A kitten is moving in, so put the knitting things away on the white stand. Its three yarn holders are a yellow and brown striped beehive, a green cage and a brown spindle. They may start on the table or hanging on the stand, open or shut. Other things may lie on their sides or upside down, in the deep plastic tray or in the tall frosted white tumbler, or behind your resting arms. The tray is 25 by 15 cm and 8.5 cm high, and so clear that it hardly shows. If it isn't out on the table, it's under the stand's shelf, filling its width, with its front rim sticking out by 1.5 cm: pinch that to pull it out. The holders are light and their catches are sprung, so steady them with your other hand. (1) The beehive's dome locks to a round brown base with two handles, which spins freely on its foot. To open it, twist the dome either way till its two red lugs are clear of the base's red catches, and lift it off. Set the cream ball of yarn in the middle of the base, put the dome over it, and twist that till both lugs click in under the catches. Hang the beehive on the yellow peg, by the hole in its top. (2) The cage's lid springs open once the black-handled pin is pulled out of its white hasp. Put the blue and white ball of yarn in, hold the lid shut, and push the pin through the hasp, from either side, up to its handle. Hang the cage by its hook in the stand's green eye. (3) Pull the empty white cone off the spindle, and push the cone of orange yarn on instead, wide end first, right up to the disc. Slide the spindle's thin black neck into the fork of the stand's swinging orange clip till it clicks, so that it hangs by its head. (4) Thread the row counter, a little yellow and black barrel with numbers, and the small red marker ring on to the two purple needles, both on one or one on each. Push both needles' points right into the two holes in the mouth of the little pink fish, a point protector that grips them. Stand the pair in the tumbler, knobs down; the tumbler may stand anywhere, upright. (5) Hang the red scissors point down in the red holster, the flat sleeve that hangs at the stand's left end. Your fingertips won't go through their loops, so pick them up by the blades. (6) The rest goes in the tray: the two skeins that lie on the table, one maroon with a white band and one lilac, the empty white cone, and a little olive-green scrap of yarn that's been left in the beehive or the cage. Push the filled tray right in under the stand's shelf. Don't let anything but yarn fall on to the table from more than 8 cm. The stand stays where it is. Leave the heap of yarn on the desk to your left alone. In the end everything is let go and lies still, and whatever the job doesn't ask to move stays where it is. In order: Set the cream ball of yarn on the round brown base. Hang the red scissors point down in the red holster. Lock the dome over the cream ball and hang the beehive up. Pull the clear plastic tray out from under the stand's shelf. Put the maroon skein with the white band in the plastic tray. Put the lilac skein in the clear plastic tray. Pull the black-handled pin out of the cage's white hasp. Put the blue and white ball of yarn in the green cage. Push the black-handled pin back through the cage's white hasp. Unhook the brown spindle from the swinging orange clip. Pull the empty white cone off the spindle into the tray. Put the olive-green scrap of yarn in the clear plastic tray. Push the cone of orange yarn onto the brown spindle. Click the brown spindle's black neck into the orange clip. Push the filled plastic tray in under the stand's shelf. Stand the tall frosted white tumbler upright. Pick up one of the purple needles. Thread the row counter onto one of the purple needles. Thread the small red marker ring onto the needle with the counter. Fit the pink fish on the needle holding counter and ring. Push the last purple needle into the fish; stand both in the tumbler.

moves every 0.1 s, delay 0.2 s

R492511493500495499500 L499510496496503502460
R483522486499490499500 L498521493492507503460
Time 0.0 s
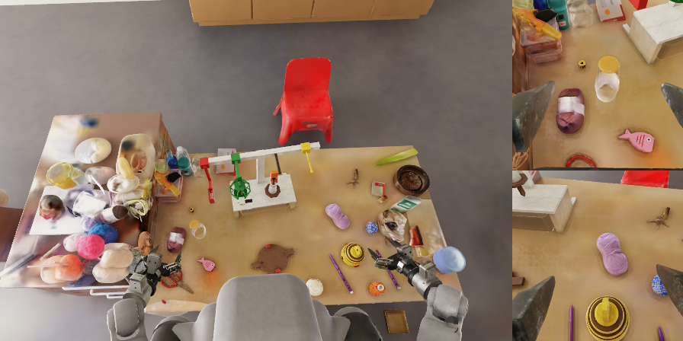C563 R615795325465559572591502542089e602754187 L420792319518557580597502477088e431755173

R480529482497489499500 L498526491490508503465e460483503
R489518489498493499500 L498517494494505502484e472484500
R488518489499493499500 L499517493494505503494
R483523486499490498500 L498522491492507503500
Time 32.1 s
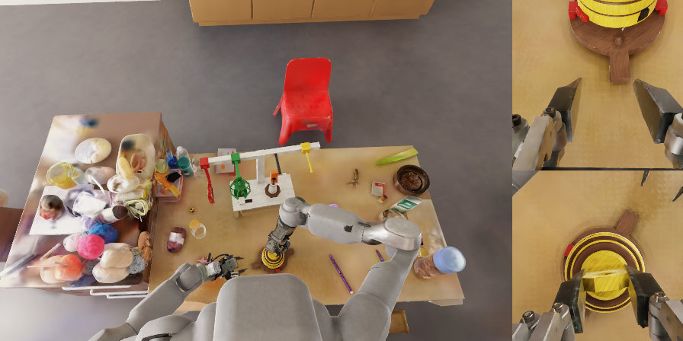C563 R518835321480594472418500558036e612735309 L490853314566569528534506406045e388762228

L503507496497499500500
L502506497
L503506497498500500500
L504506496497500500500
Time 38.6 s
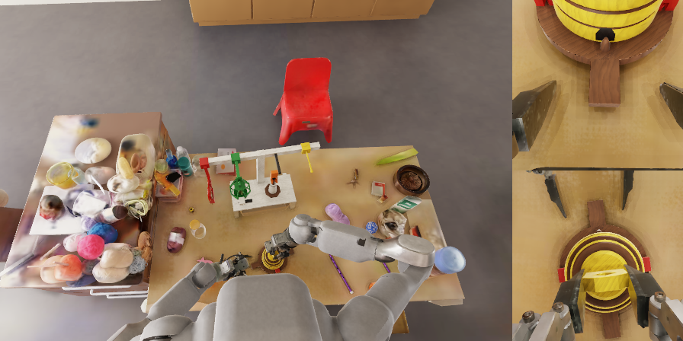C563 R517841321469594490468499595036e621740296 L501866315567570524535499406087e399773231

L499499502
L489489498
L479479495500500501500
L479481496
R503485504 L480484500501502504500
R505471507501502499490 L475486501501503508500
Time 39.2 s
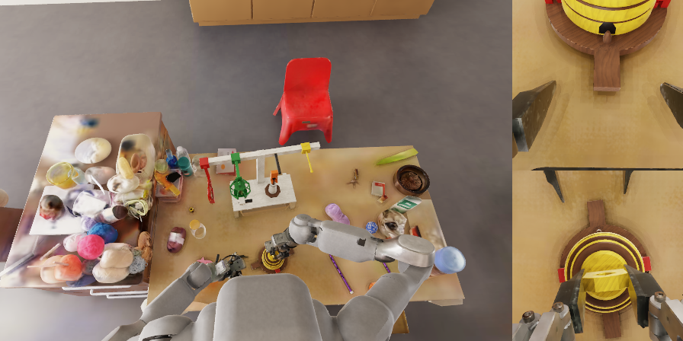C563 R517841321469594490468499595036e622740296 L495860313566571524535499406087e394769230

R501467513503502500490 L476487505501503507500
R502469523505504501490 L480490508501503507500
R509473529506507500490 L476495510501504510500
R511475530506507500490 L479495509501504509500
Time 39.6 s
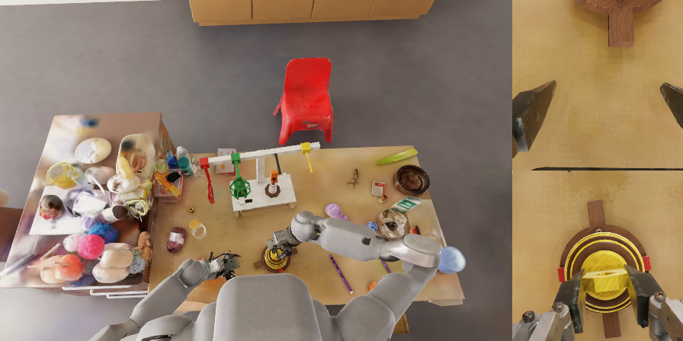C563 R520832322471595491472501596036e624735296 L486857314560578521531502405087e389764232

R503483519498523499490 L490496506512519509500
R497491510490541499490 L498498503523534510500
R511498513486554493490e471398550 L500499500525539511500e490489512
R524501519483566489490e475417536 L500500498525539511500e493491510
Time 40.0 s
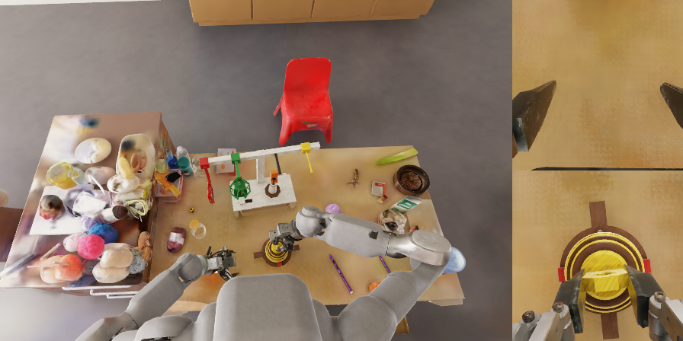C563 R517825325465593493489503599036e625725299 L481856316554582521502523403087e385760237

R529503521480574487490e485445520 L500498500525539510500
R531503519478580486490e492466510 L499499500525539511500
R537495525483567487490e498468503 L499499501521533509500
R542487529489552487490e502467498 L501499499517527507500
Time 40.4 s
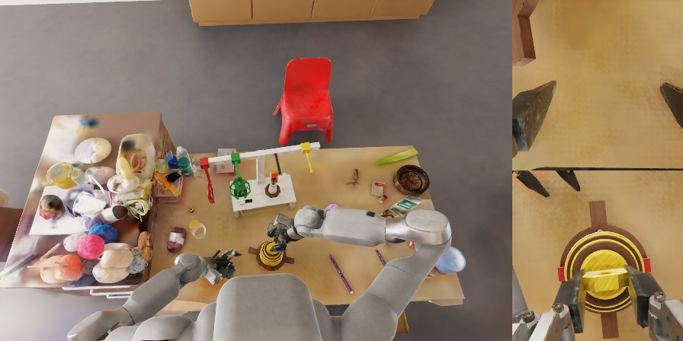C563 R516825328463593496539520590036e621709307 L480856315553582521445552435087e382756241

R542478533495537489490e505465494 L499499501517525507500
R526480527501519494490e502470496 L499499500509515504500
R513479528505507498490 L488497504502506506500
R511477525504506498490 L477496509501504510500e498497502
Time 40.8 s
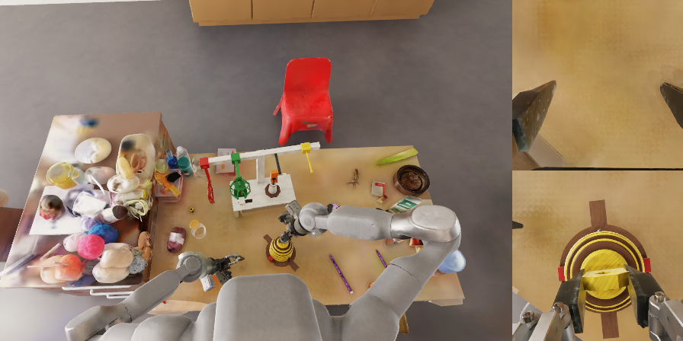C563 R530820337473596503579520558036e622700307 L480857314553582520424557469087e380753244

R513473532506508498490 L473494512502504512500e498497503
R507480523505505500490e498476498 L485495509501502507500
R506480523505505500490e495473499 L484495509501503507500
R513477526505506497490 L477495510501504510500
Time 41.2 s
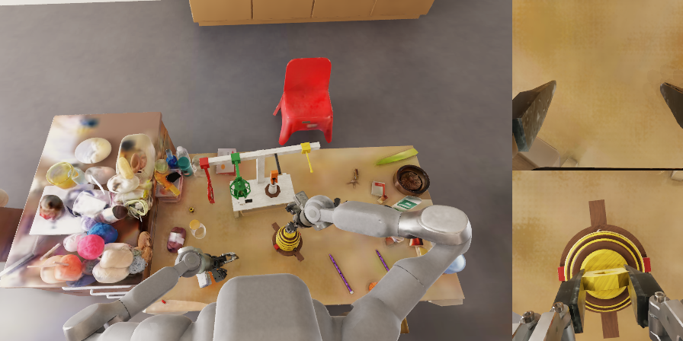C563 R535813345476597508584517551036e623693304 L472856317542589518415546473087e380752246

R514473533506508498490 L473494512501505511500
R507481524505505499490 L484495508501503506500
R508481524505505499490e496479497 L483496508501503507500
R511476526505507499490e494474496 L476496508501504511500
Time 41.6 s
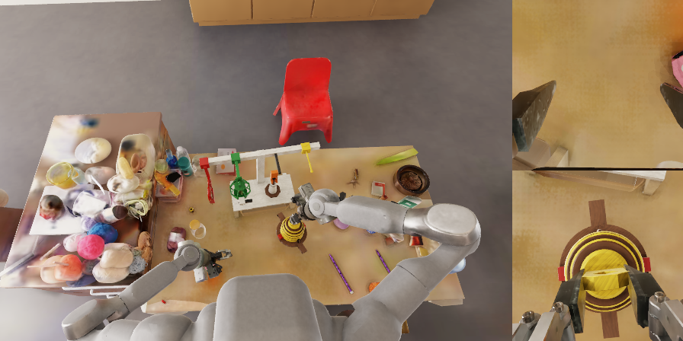C563 R541807352480597514589511545036e623685302 L463855320532593517409535478087e379751249

R516471535506508498490 L474494512501505512500
R509480525505505498490 L486495508501503506500
R508480524505505498490 L485496509501503506500
R511477526505506499490e495480496 L476496508501504510500
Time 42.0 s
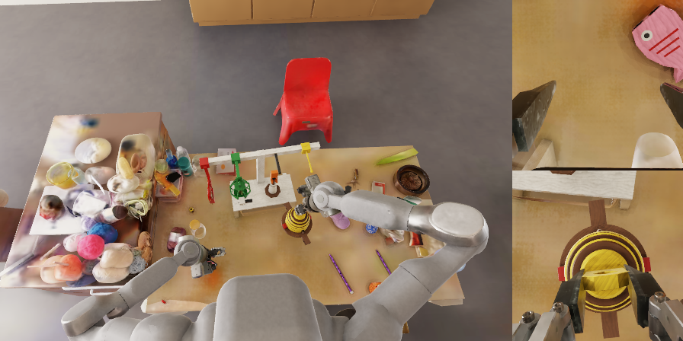C563 R546800360484597520593508536036e622678301 L454854323520597516404522484087e379750251

R514472533506507498490e493477495 L472495512501504512500e497492514
R510479524505505498490 L484496507500503507500e497492513
R509479524505505499490 L483496508501503507500
R512477526505507498490 L475497508501504511500
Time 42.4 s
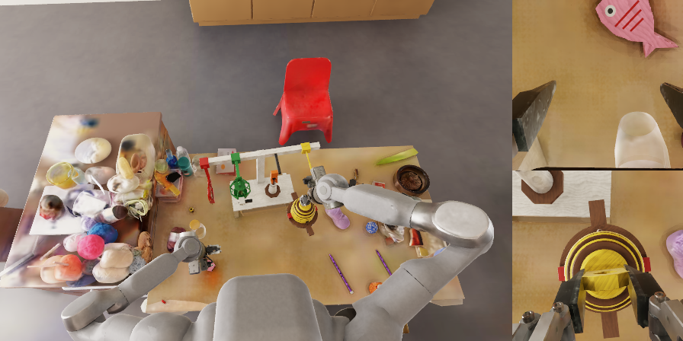C563 R551793367488596525596504529036e621673299 L446852326508598516401510489087e378749255

R516471534506508498490e492481497 L472496511501504512500
R508479524505505499490e491482498 L484497508500502506500
R504483529504503498490 L482497508500503507500e498491512
R500486535503503499490 L475496509500505511500e498490515
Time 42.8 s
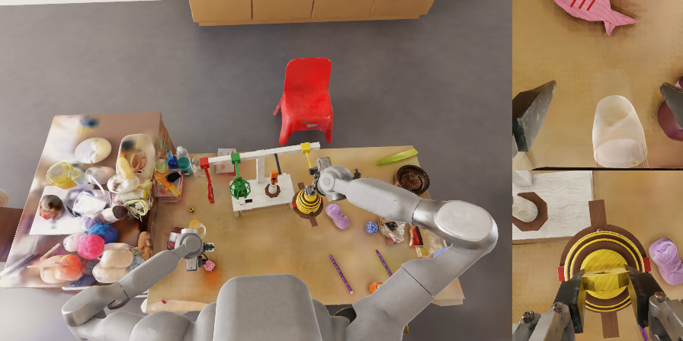C563 R557787375492595530598502520036e619669299 L437851329496599516400497494087e378747258

R500484542504503499490 L471495511501505512500
R498488526503502500490 L469495512501505513500
R497492512 L471495511501504513500
R496494505 L475496510501504511500e499491514
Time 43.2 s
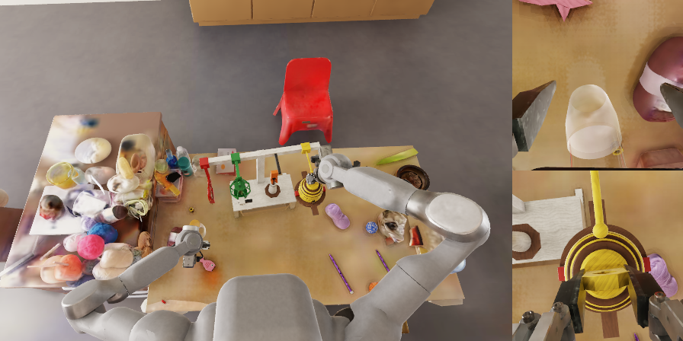C563 R558784386495595531599500516036e615667302 L426850333480596518402479501087e378745263

R496494506e492490501 L486498505500502506500e497487514
R496494506e491489501 L486497506500502505500
R500494505 L485497506500502506500
R501495504 L485497505501502506500
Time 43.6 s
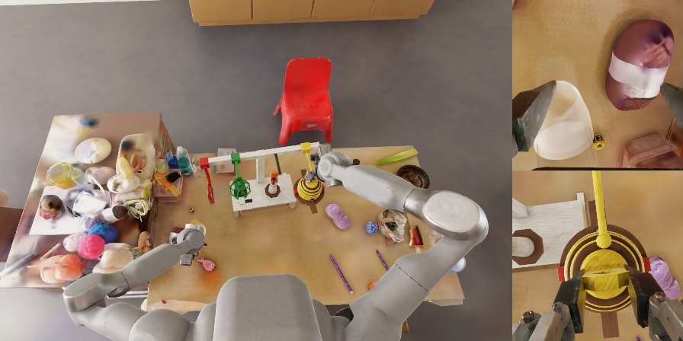C563 R557783386494595531599501516036e613666303 L419849335470594519405469505087e378742267

R499496504 L490498505501502504500e498489511
R499496504 L491498503500501503500e498486514
R499496504e493491500 L490497504500501504500
R499496504e492490500 L492498503500501503500
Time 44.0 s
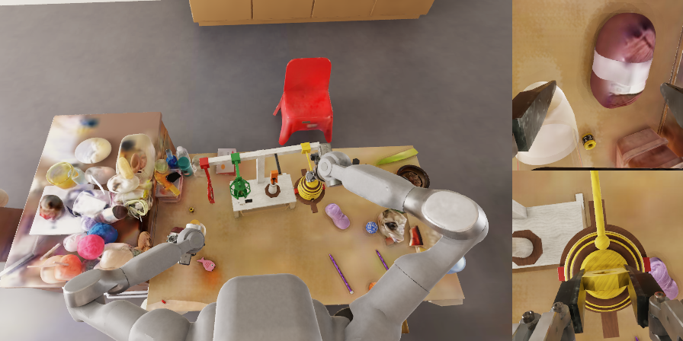C563 R558783386495595531599500516036e612664303 L414848337465591521408463507087e378740269

R500495504 L494499503500501502500
R500495504 L493498504501501503500e499489510
R499496504 L493498504501501503500e500487513
R499496504 L497498503
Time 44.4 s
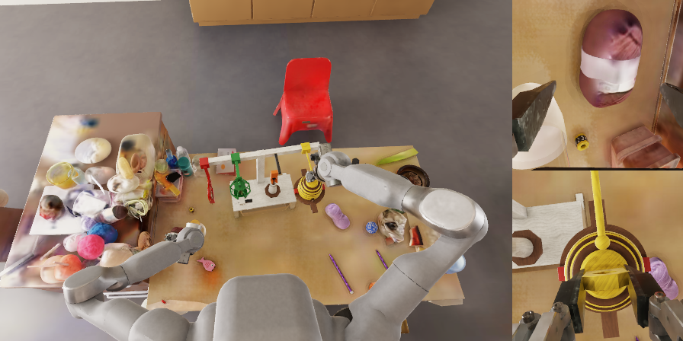C563 R558783386495595531599500516036e611662303 L411848338461590521409459508087e378738272

R499496504e496495500 L499499502
R499496504e496495500
R499495504
R499495504
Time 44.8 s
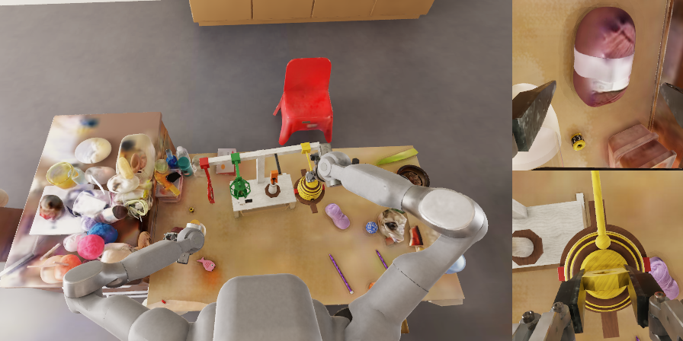C563 R557783386495595531599500516036e610662303 L411848338460589522410457509087e378736274

R499496504
R499496504
R499496504
R499496504
R499496504
R499497503
R500498502
R500498501
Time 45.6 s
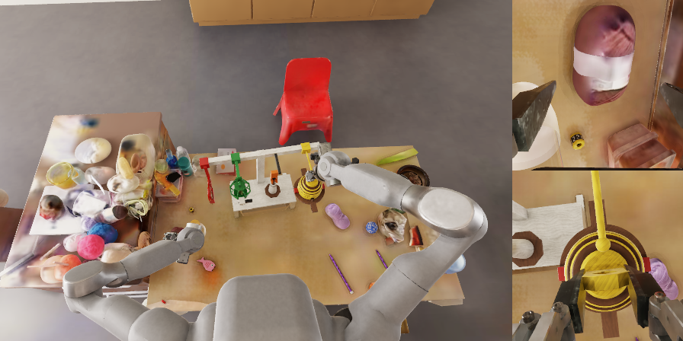C563 R557783387495595532599500516036e610661303 L411848338460589522410458509087e378736274

hold
hold
hold
hold
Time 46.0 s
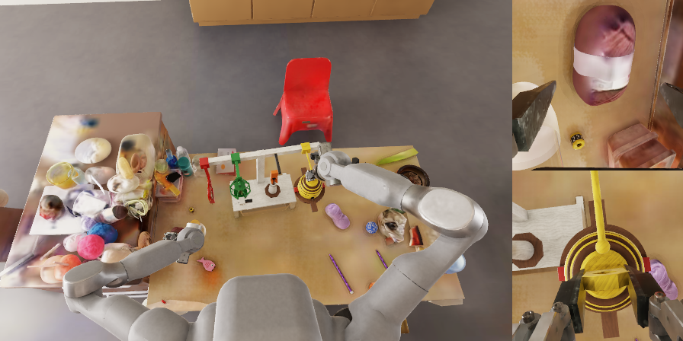C563 R557782387495594532599500516036e609661303 L411848338460589522410458509087e378736274

R498500507
R497500514
R496500518
R496500517
R497501510
R498500509
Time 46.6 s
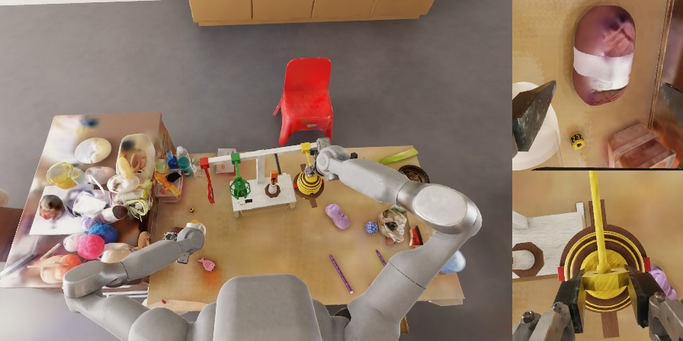C563 R557782393495594532599500516036e607662306 L411848338460589522410458509087e378736274

R498501510
R497500511e488498506
R497500507e489496505
R500502505
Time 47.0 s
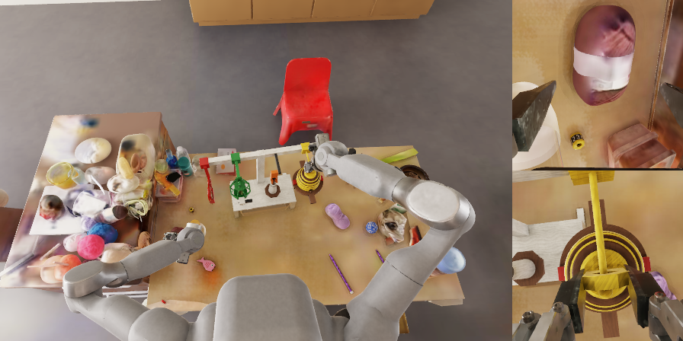C563 R556782397494594533599500516036e604662308 L411848338460589522410458509087e378736274

R501502506
R500503505
R499503505
R498503505
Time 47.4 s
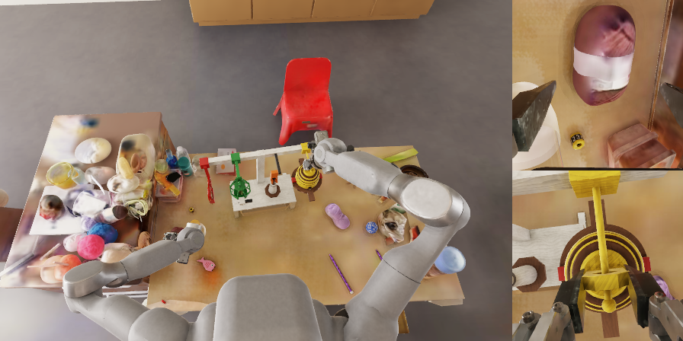C563 R556782399495594533599500515036e602662309 L411848338460589522410458509087e378736274

R498502503
R499502501
hold
Re496497501
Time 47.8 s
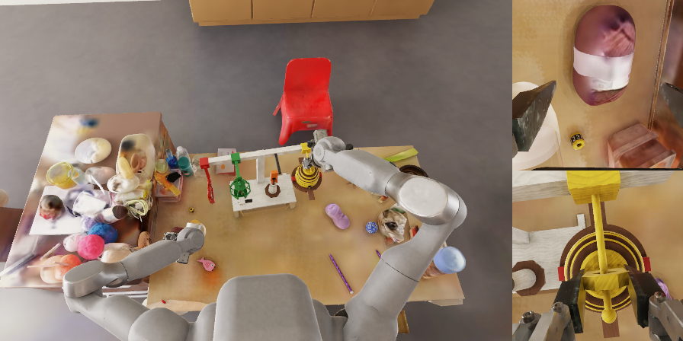C563 R555783400495594533599500515036e601662310 L411848338460589522410458509087e378736274

Re496497501
hold
hold
hold
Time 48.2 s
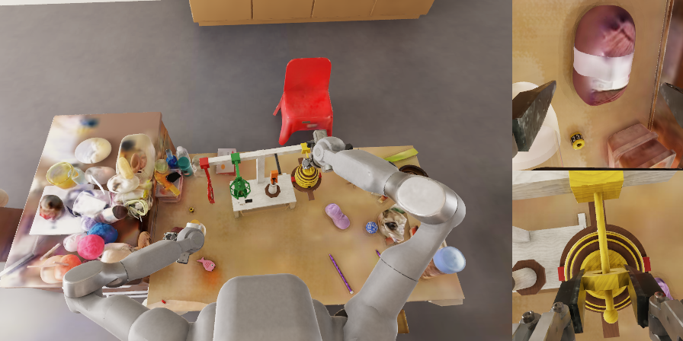C563 R555783400495594532599500516036e600662310 L411848338460589522410458509087e378736274

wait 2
R500499500500500500525
R500499500500500500525
R500500500500500500522
R500503498499499500508
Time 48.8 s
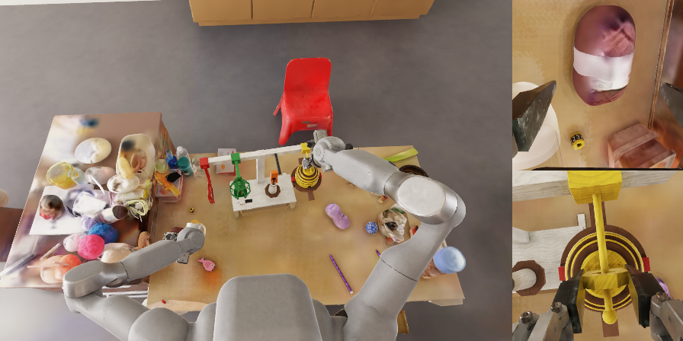C563 R555782401495594533599500516052e600662310 L411848338460589522410458509087e378736274

R500503497
R500503497
R500503497
R500503497
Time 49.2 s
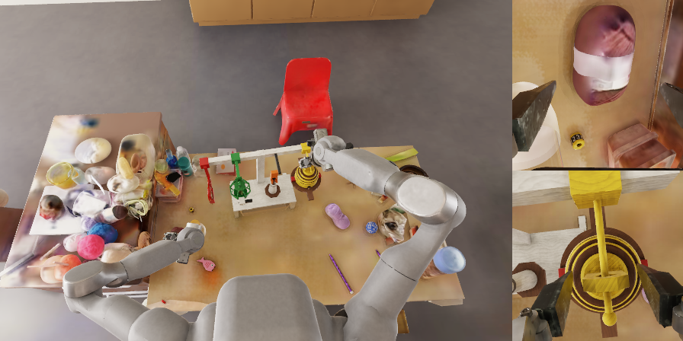C563 R555782401494594533599500516059e601660308 L411848338460589522410458509087e378736274

R502482489
R503460482
R500457473501495499500
R498468463501489498500
R496492458500486497500
R493506462501485498500
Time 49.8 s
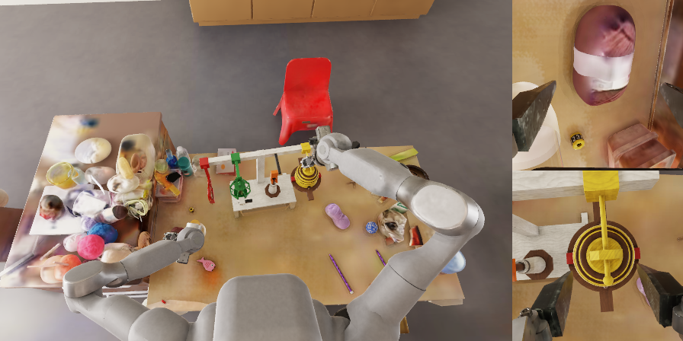C563 R555768391494594533597498524059e605654301 L411848338460589522410458509087e378736274

R494512468499489499500e501490489
R494513469499489499500e496487490
R497513468501486496500
R496513469499489497500
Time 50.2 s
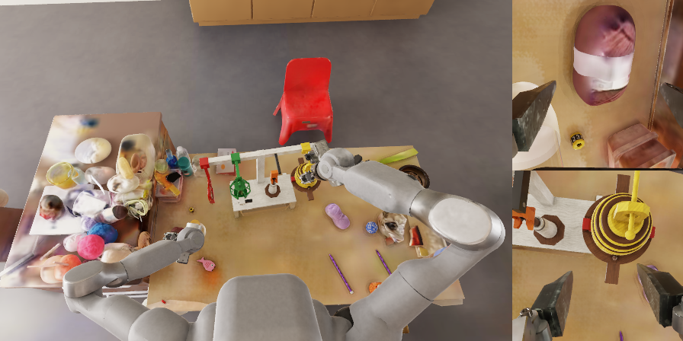C563 R552770379490594533591495542059e609651294 L411848338460589522410458509087e378736274

R494513469499489498500e495490493
R494514467500486498500e492487492
R498513470499489497500
R496514470499489497500
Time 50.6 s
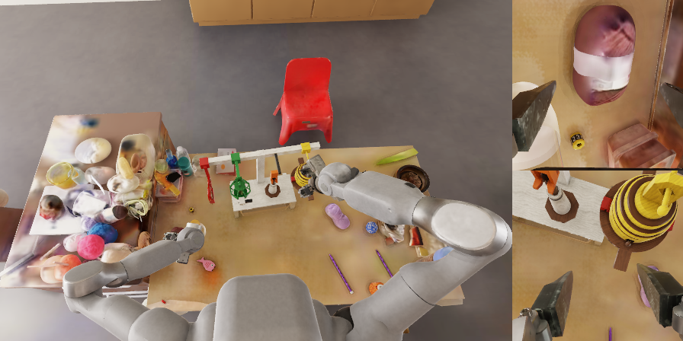C563 R548774368487594532581491558059e608648291 L411848338460589522410458509087e378736274

R493515468501486497500e490490497
R494514471499489498500e485487497
R497517474499488497500
R494521475501484497500
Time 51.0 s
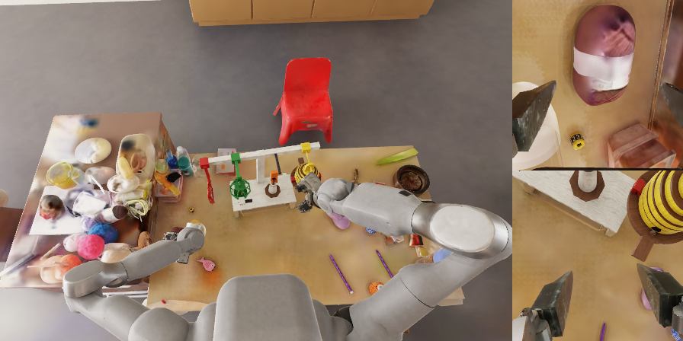C563 R545780357485594530568487572059e605645291 L411848338460589522410458509087e378736274

R492529473499482497500e487503516
R491533479499482496500e483506522
R493536491499483495500
R491538496499483496500
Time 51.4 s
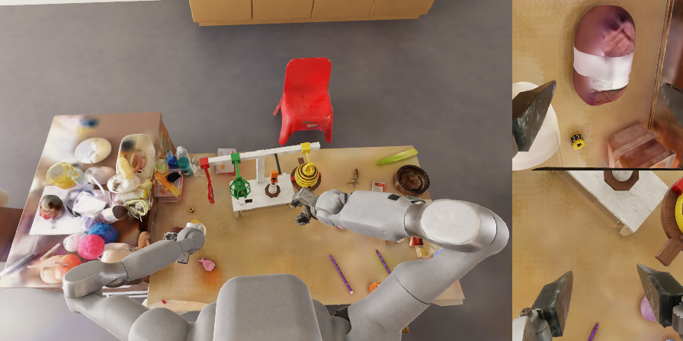C563 R541790350483594528546483587059e600646296 L411848338460589522410458509087e378736274

R495525500499490498500
R496524505499492499500
R494528515500490498500
R494533516500489497500
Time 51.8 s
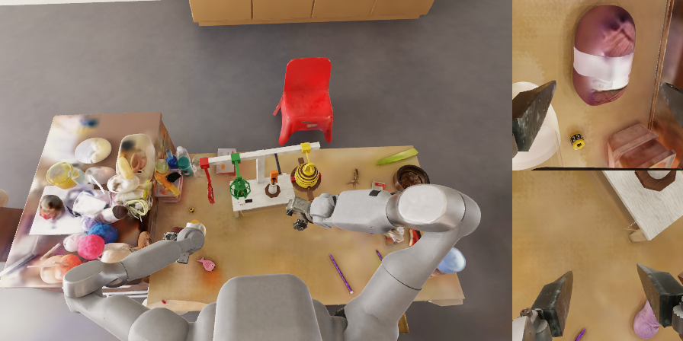C563 R539799352481595526531481593059e595651305 L411848338460589522410458509087e378736274

R493532517500489498500e490528525
R494532518500489498500e493530524
R493532519500490498500
R495521511499494499500
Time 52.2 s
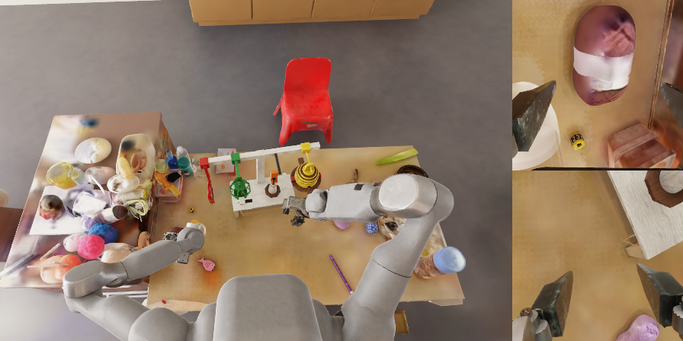C563 R537811359480595523514479597059e589659314 L411848338460589522410458509087e378736274

R496521511500494499500
R495526516501491498500
R495530516500490498500
R496521511499493499500e496522511
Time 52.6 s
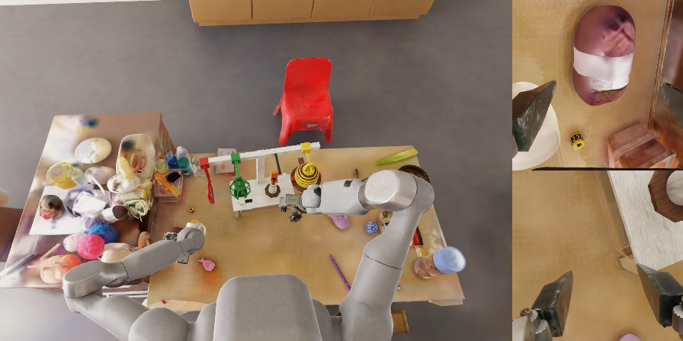C563 R534820366480596521503479598059e585668321 L411848338460589522410458509087e378736274

R498518510500495499500e500520508
R497517510500495499500
R497517507500496499500
R497513506500496499500
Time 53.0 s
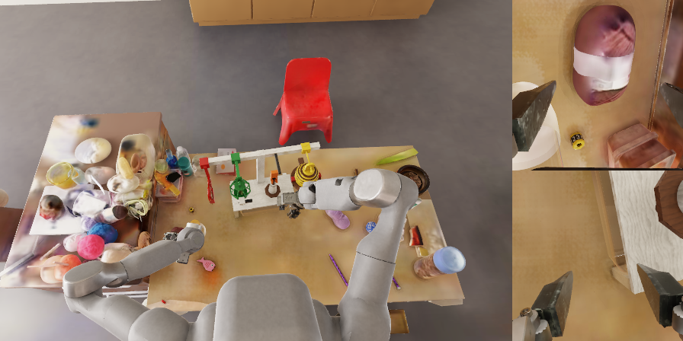C563 R533828371480596519493479597059e582675325 L411848338460589522410458509087e378736274

R498511504500496499500e502514504
R499509504e505513503
R498508502499499500500
R499507502
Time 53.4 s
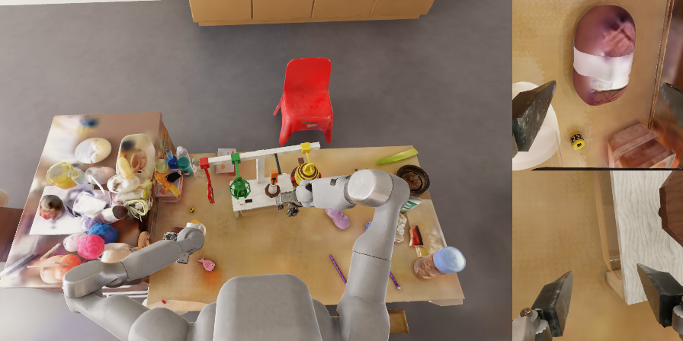C563 R532831374480596519487478597059e580679327 L411848338460589522410458509087e378736274

R499506502500498500500
R498507501
R499507501500498500500e504509501
R500505499e507508501
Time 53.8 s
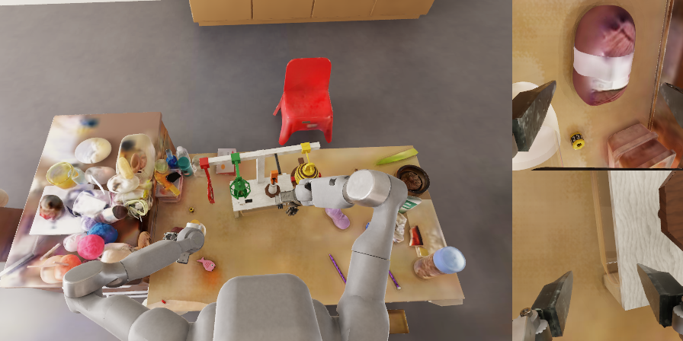C563 R532833375480596519485478596059e581682328 L411848338460589522410458509087e378736274

R501503498
R501502498
R501502498
R501502498
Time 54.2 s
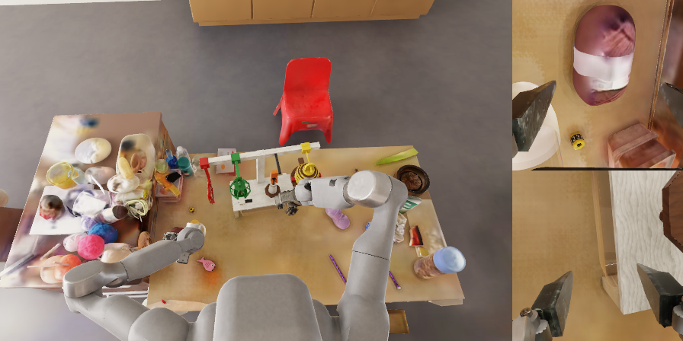C563 R531834376479596519484478596059e582684328 L411848338460589522410458509087e378736274

hold
hold
hold
hold
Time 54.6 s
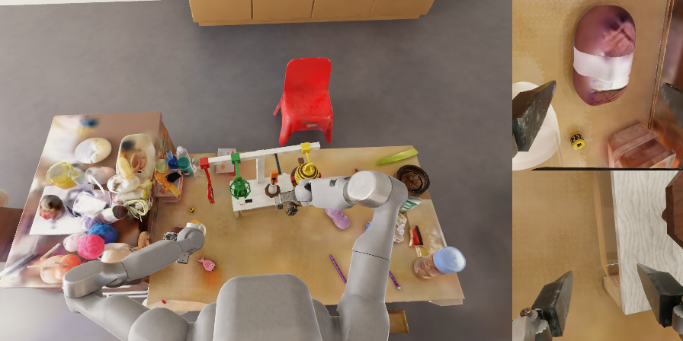C563 R532835375479596518484478596059e582684328 L411848338460589522410458509087e378736274

R498504501499500500461 L496510502
R496507502499500500461 L491520504500502500500
R494509504500500500471 L488524502
R493509503500500500489 L488523501499502501500
R493510503e501513503 L491519503e503498510
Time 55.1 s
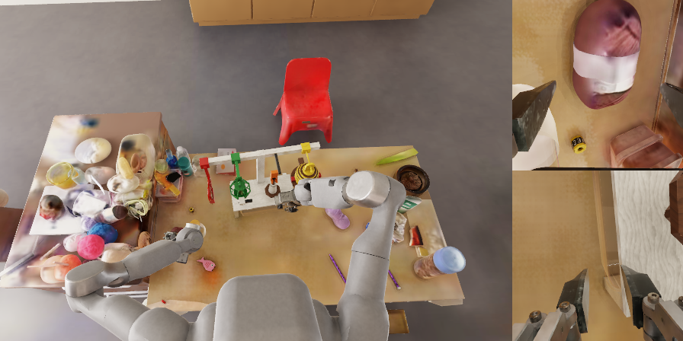C563 R531837376480596518484479596023e581687329 L408854340461589523410458510087e379737275

R493510504e502515502 L491516501e503496511
R495512502 L491514504
R498513501 L492514504
R499509501 L495509502
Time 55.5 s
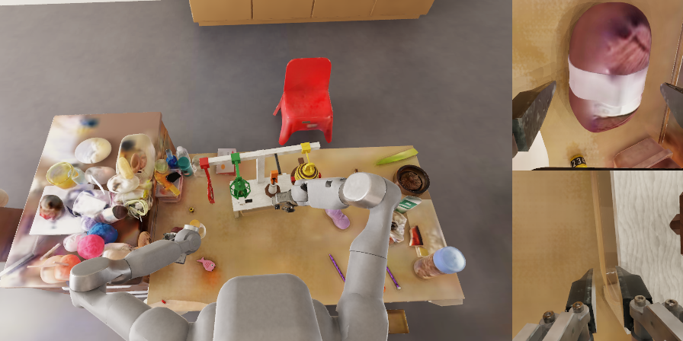C563 R529841377480596518484479597021e581691330 L405861342461589523410458512087e380737278

R498508501 L497504499
R498508501e504512500 Le500493506
R498509500e506513500 Le500492508
R499506500
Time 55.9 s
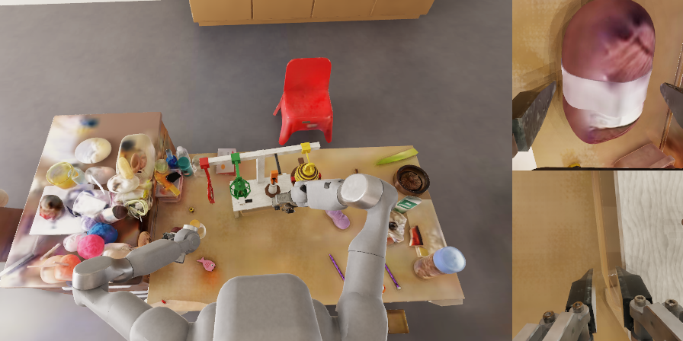C563 R529845377480596518484479596021e581695330 L404863342461589523410458511087e381738279

R500504501
R500505501
R500506501
R499506500 Le501494506
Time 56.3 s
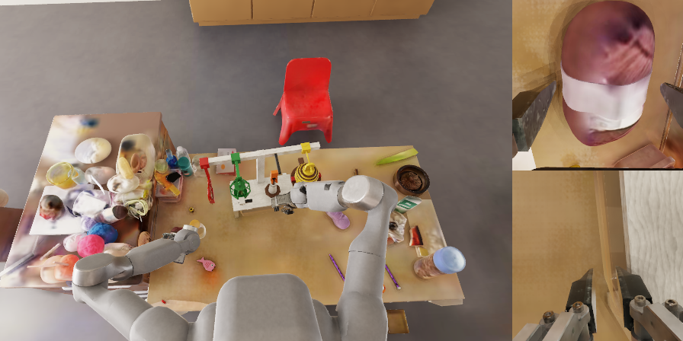C563 R529847377480596517484479597021e582698330 L404863342461589523410457512087e381736281

R498505501 Le501493507
R497503500
R498501501e504505499
R498500501e504504499
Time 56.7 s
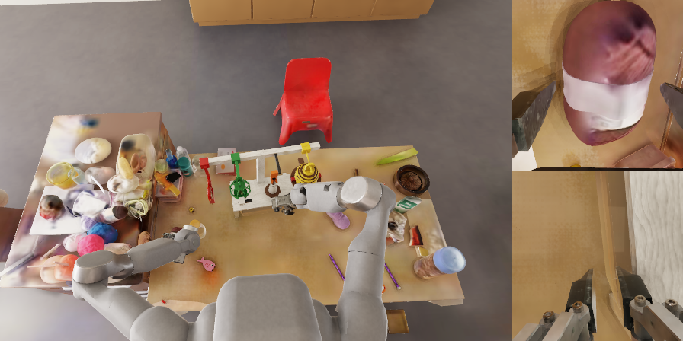C563 R529849377480596517485479597021e582700330 L404863342461589523410457512087e382735282

hold
hold
hold
R500500501500500500494 L500500500500500500494
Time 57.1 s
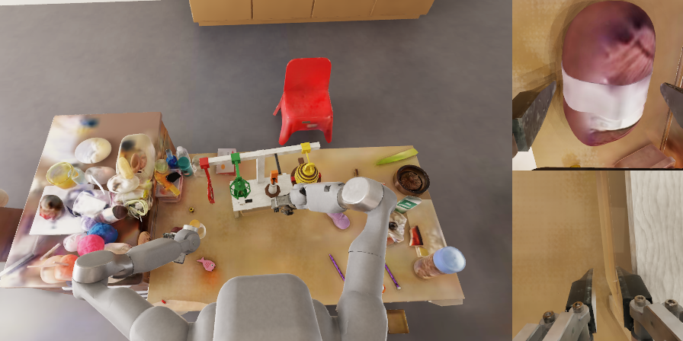C563 R529849377480596518484479596021e582700330 L404863342461589523410457512087e382735282

R500500500500500500494 L500500500500500500494
R499500500500500500489 L500500500500500500488
R499500500500500500491 L500500500500500500488
R500500500500500500492 L500500500500500500488
R500500500500500500495 L500500500500500500488
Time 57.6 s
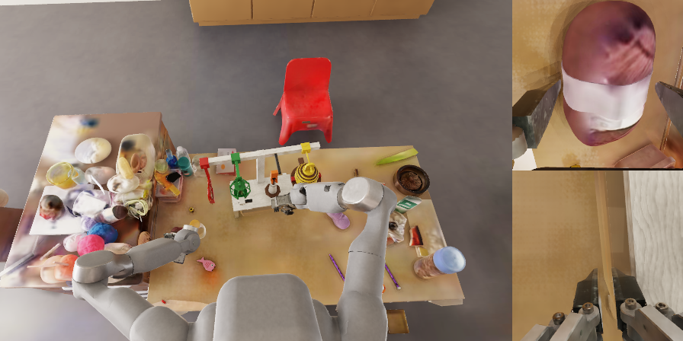C563 R529849377480596518484479596008e582700330 L404863342461589523410457512075e382735282

R500500499500500500495 L500500500500500500488
L500500500500500500488
L500500500500500500488
L500500500500500500488
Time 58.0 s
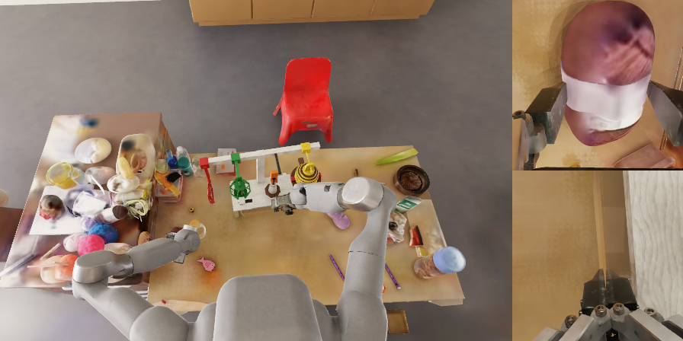C563 R529849377480596518484479596004e582700330 L404863342461589523410457512060e382735282

R500500500500500500504 L500500500500500500488
L500500500500500500488
L500500500500500500494
L500500500500500500494
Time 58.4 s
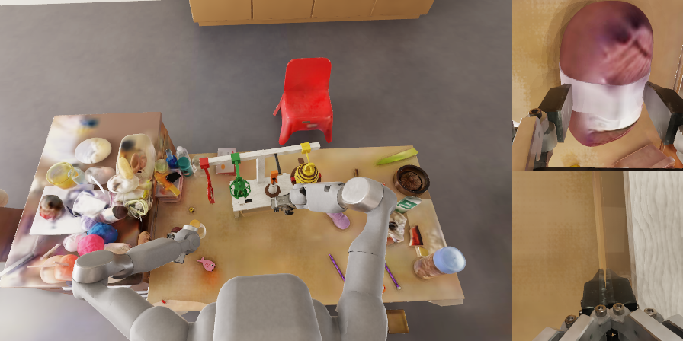C563 R529849377480596518484479596004e582700330 L404863342461589523410457512054e382735282

L500500500500500500494
L500500500500500500504
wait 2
R503500485
R506500470
R505501475
